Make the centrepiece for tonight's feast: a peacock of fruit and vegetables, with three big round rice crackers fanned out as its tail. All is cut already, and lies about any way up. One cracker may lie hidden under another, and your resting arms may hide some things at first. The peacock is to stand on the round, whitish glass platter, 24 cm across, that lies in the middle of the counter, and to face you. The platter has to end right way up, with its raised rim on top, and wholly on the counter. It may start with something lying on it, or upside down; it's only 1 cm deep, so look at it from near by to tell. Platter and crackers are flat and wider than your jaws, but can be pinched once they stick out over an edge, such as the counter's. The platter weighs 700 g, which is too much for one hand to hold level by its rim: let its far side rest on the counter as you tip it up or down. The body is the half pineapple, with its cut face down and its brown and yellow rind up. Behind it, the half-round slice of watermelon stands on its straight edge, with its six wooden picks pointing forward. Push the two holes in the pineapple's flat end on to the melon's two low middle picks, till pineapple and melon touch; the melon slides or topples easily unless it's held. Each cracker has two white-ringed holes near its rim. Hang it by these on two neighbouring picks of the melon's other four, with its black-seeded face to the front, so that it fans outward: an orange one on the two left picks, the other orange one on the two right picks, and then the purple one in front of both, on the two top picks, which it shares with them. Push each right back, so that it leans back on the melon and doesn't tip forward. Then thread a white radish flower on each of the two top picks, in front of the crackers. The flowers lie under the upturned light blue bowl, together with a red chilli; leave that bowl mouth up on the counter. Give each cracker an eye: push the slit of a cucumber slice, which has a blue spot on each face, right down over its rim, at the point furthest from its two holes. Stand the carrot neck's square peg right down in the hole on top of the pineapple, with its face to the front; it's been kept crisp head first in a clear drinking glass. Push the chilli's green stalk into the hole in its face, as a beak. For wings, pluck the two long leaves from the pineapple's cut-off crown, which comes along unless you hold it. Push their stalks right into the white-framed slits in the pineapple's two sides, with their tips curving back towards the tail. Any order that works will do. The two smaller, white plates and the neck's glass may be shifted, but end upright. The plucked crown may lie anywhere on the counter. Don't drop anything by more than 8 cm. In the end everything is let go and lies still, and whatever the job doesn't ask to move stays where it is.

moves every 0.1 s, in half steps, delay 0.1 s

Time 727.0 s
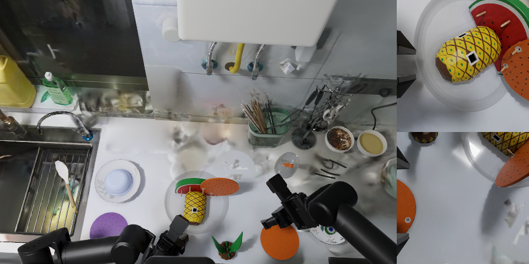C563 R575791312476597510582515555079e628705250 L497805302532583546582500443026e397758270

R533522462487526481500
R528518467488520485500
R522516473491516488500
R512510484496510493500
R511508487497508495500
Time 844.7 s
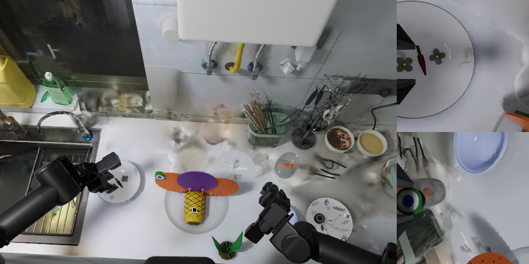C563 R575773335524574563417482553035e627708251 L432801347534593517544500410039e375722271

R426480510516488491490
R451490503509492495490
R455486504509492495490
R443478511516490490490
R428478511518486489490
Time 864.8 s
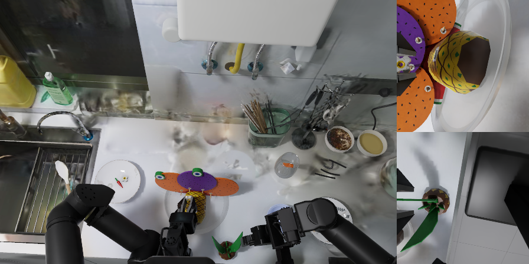C563 R550785292458590493411457485024e628713248 L503793330519549585404526507022e423735306

L497508511
L497506511e487510491
L497508513e487510491
L496506509
L497504505
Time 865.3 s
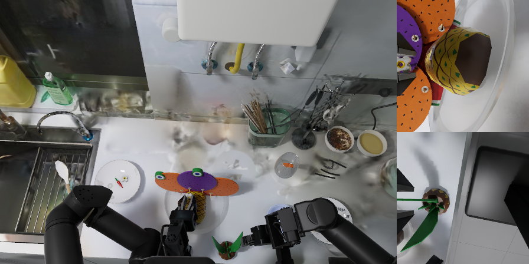C563 R550785292458590493411457485024e628713248 L504794332519549585404526507022e421737305

L497502503
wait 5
L499502502
L500502506
L500502506
L498502509
L499502511
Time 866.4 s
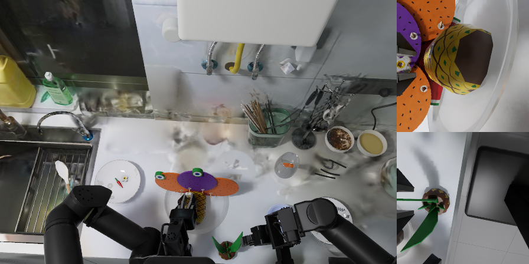C563 R550785292458590493411457485024e628713248 L503795333519549585404526506022e421737305

L499500513
L500498508
L501498510
L501500512
L500500508e493504496
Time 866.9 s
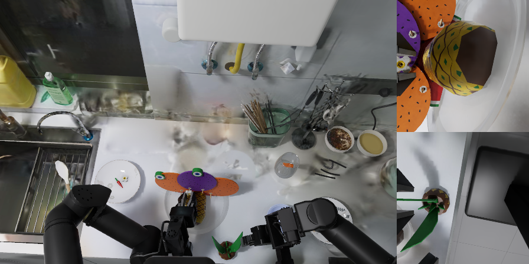C563 R550785292458590493411457485024e628713248 L504795336519549585404526506022e421736305

L499500504e493506496
hold
hold
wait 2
L499500504
L501502510
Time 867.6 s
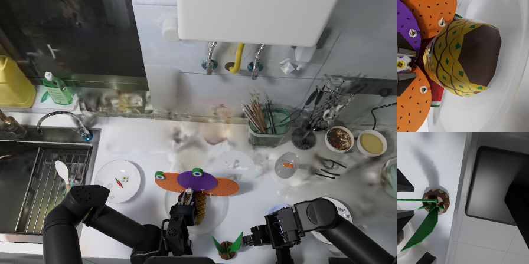C563 R550785292458590493411457485024e628713248 L504795337518549585404526506022e420737305

L501502512
L501500510
L500500506
hold
L501500502500500500514
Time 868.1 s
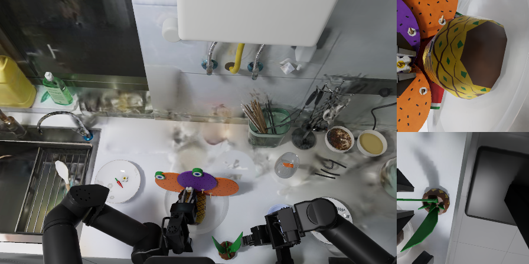C563 R550785292458590493411457485024e628713248 L504796338519549585404526506022e420737305

L501500502500500500514
L498500501500500500511
hold
hold
hold
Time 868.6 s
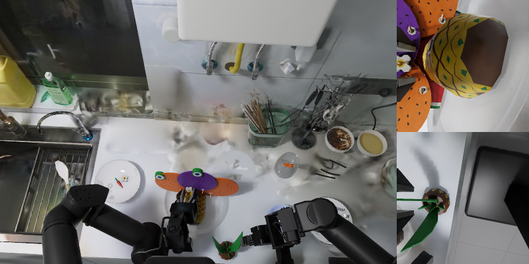C563 R550785292458590493411457485024e628713248 L504796339518549585404526506034e420737304

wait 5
L495490472498498499500
L487480445495494497500
L486482440493496496500
L474494464487488489500
L457500487479480485500e456516475
L454502498476476482500e448514470
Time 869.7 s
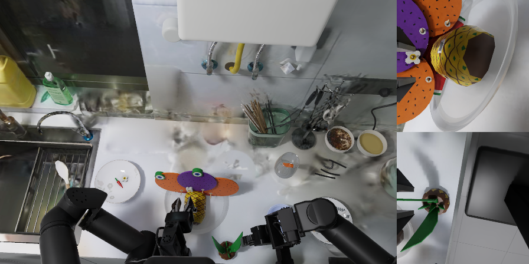C563 R550785292458590493411457485024e628713248 L498792329515554583405531497034e416737303

L454502500476476480500
L454502500476476482500
L453502502476476482500
L454502504478476481500
L452502505478476481500
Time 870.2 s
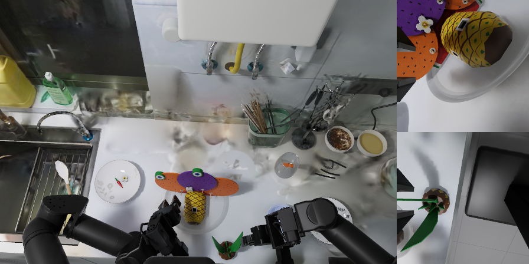C563 R550785292458590493411457485024e628713248 L486793329508569572415543468034e404738296

L454504504476476482500
L452502507478476481500
L453502511478476481500
L453504511478476481500
L458502513478476481500
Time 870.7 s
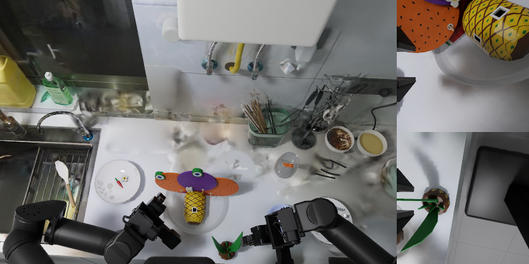C563 R550785292458590493411457485024e628713248 L473795331507582557433546442034e393735289

L461502515479476483500
L468500519481476482500
L470502520478476481500
L473504524478476481500
L472502528481474482500
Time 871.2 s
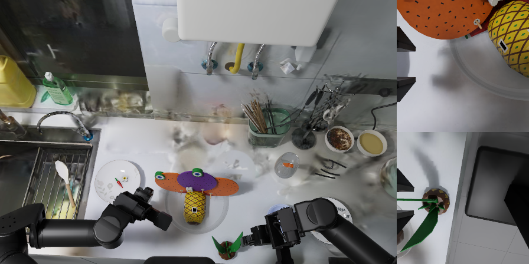C563 R550785292458590493411457485024e628713248 L465797334511591540455541420034e386733282

L473504530479474483500
L472504533478476481500
L466504536478476481500
L462506537479474483500
L460506542479474483500
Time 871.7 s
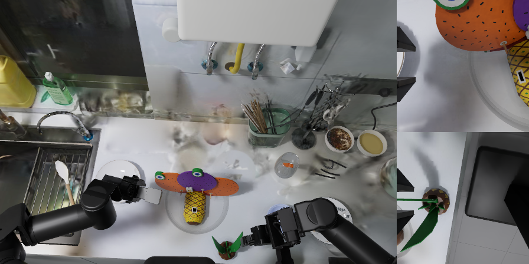C563 R550785292458590493411457485024e628713248 L458799341520595523480527406034e383732278

L458506543479474483500
L455504541481476484500
L462504535484480486500e503512495
L467504530487484489500e504512499
L485504514492492494500
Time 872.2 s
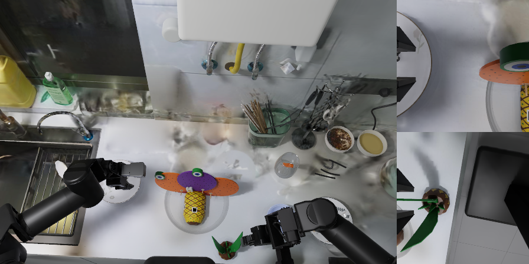C563 R550785292458590493411457485024e628713248 L448800349529595512501513401034e383733277

L489502511495494495500
L489502513492492492500
L485502514492492494500
L489502511495494495500
L494502510495494495500
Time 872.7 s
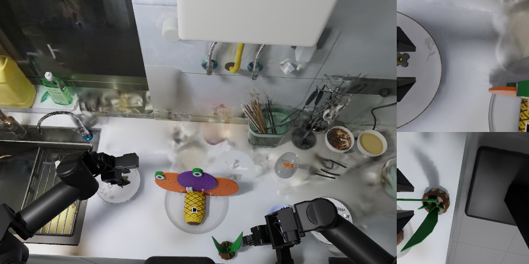C563 R550785292458590493411457485024e628713248 L444801353534594508509505401034e384734278

L494502510495494495500
L494500510497496495500
L492500510497496497500
L494500508
hold
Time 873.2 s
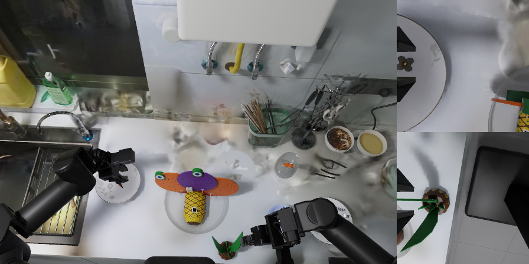C563 R550785292458590493411457485024e628713248 L442802355536593506513501401034e384734279

hold
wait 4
L502514499499498498500
L502526499
L499530496
L499522496
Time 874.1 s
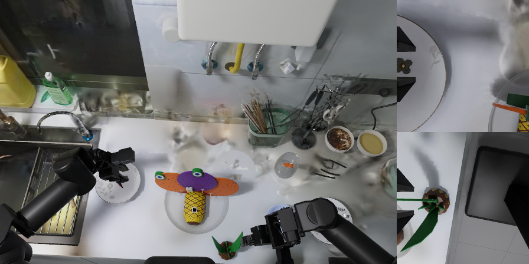C563 R550785292458590493411457485024e628713248 L442804356537593506514501401034e385735279

L499520496
L499518496
L499518496
L499516498
L499516498
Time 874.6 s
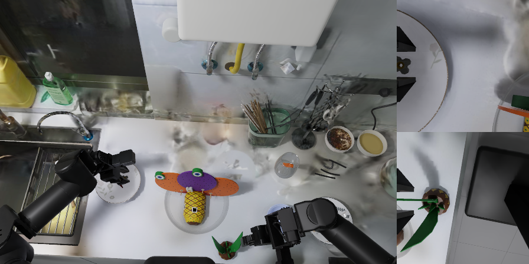C563 R550785292458590493411457485024e628713248 L442807355538592506514500401034e386737279

L497516497
L497512497
L499508498498500501466
L499506498498500501466
L499504498500500500478
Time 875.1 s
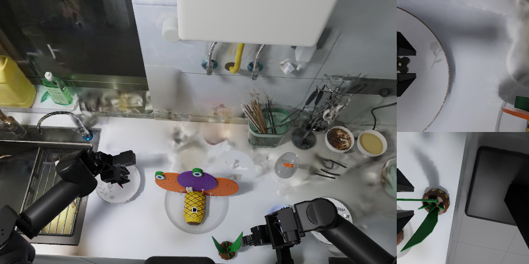C563 R550785292458590493411457485024e628713248 L442809355538592505514500401023e386738279

L499504498500500500478
L497504497500500500478
L497504497
L497504497
L497504497
L497504497
L497504497
L497504497
L499504498
L499504498
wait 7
L504460493501504504490
L509416489504508507490
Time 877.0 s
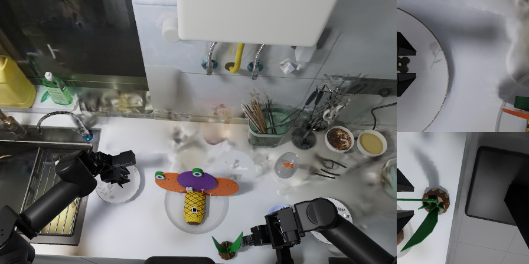C563 R550785292458590493411457485024e628713248 L442809355537593505514500401024e386737279

L526422489516518512490
L538456479521524517490
L544482465519528518490
L543484468522528519490
L539484469522528519490
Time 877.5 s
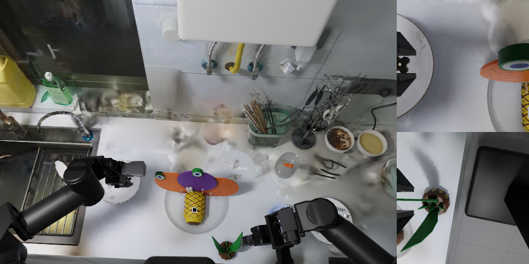C563 R550785292458590493411457485024e628713248 L449798349525596512496514401023e383733278

L539484469520528520490
L533486470520526520490
L536486472520528520490
L532486473520528520490
L531486475519528518490
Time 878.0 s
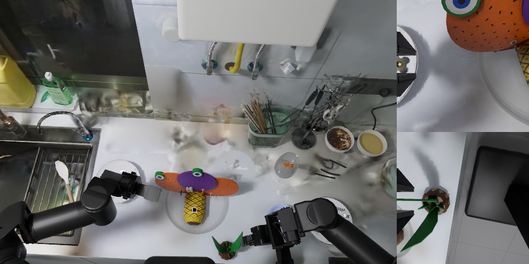C563 R550785292458590493411457485024e628713248 L456795341511596526469528409023e384732280

L527486478518528520490
L526486481520528520490
L530486481520528520490e513508511
L530488481518528520490e516510514
L537490484517528518490
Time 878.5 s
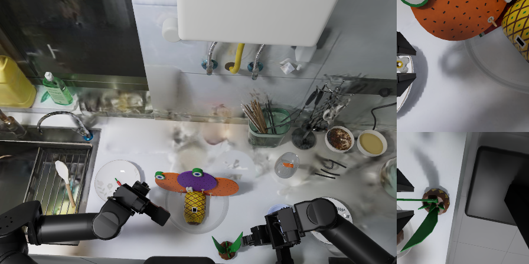C563 R550785292458590493411457485024e628713248 L462792336501591542443535426023e386732283

L538488486520526520490
L542486489520528520490
L545488490518528520490
L548486493520526520490
L550488495520526520490
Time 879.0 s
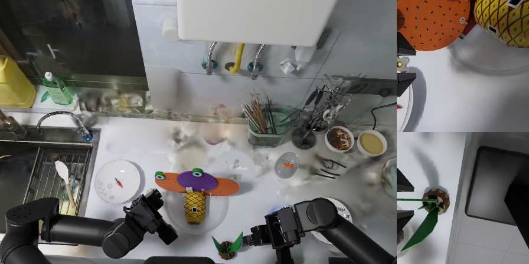C563 R550785292458590493411457485024e628713248 L471790333497582557421533448023e393734289

L555488496520528520490
L559486496520528521490
L564486493520526521490
L568486492522526519490
L572486491520526520490
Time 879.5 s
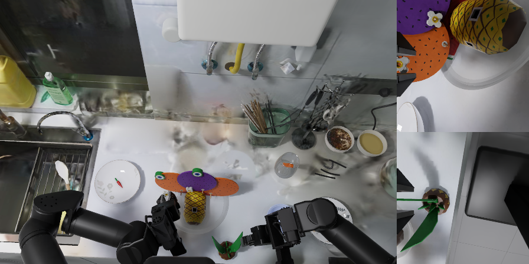C563 R550785292458590493411457485024e628713248 L486787331498570571406523474023e406736298

L572488491520526520490
L551488497513518511490
L546490496511514511490
L553488496514516513490
L554488494513518511490e542510509
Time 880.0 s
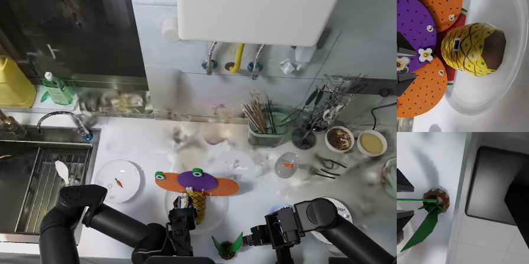C563 R550785292458590493411457485024e628713248 L501785328502560580401512494023e419737304

L529490498510510506490e521510501
L525492500507506504490
L529492498508508506490
L529490498508508506490
L523492500505506505490
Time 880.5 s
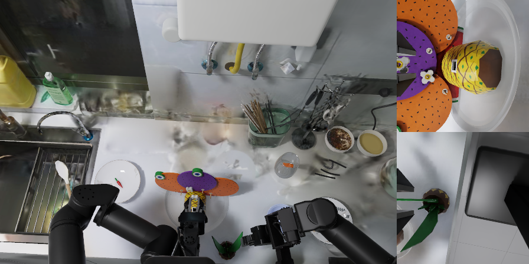C563 R550785292458590493411457485024e628713248 L509784327506555584400505504023e426738305

L519492501505506505490e510510497
L515492500505504503490e505514495
L515494500504504501490
L515494502505504503490
L515492500505504503490
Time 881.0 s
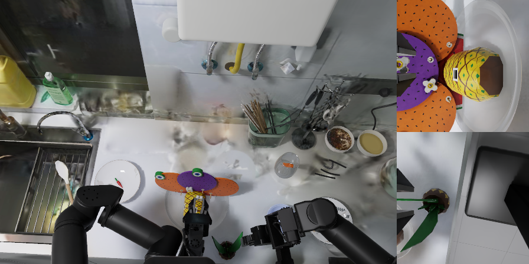C563 R550785292458590493411457485024e628713248 L512784326508552585400501508023e429740305

L513492501
L509494502e498510494
L505494503e496510493
L501496504
L501494504
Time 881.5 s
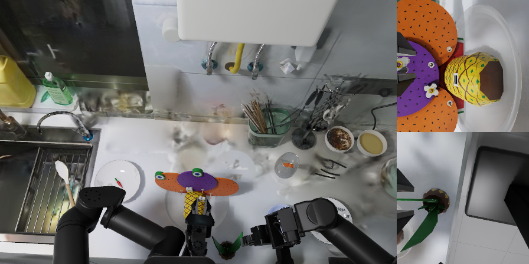C563 R550785292458590493411457485024e628713248 L514784326508551586400500510023e430741305

L501494504
L501494504
L501494504
L501494504
L501494504
L501496502
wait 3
L501520504
L500538508
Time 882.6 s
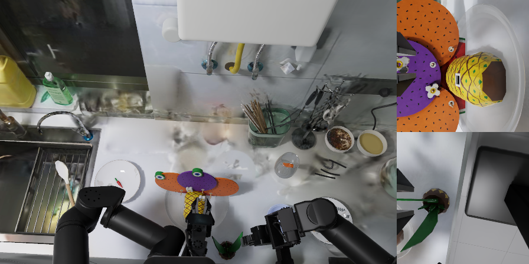C563 R550785292458590493411457485024e628713248 L514783327509550586400500510023e430742304

L498546507
L499536504
L501530504498500501490e493528481
L501524502e490528480
L498518501
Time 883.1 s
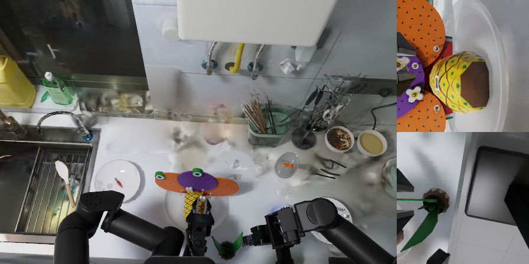C563 R550785292458590493411457485024e628713248 L515792328509550586401500510023e429746302

L499510504
L501508510
L501508512
L501508510e495514489
L500508508e492516488
